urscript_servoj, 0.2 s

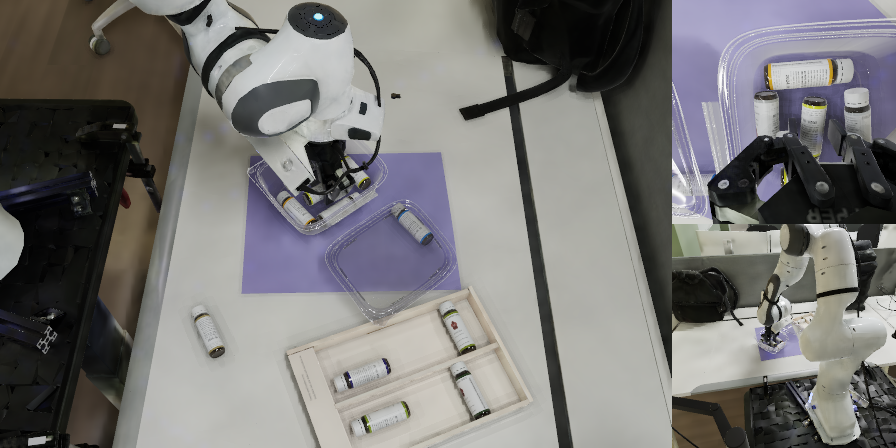R joints 2 33 12 -131 -19 162 -5, 490 150 21, 0 0 -100, -58 81 0, 40. Camera 525 -445 878, -1 53 -85, 100 2 0
servoj([0.0430, 0.5795, 0.2119, -2.2816, -0.3329, 2.8357, -0.0943])
rq_move(140)

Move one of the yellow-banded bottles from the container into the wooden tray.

rq_move(254)
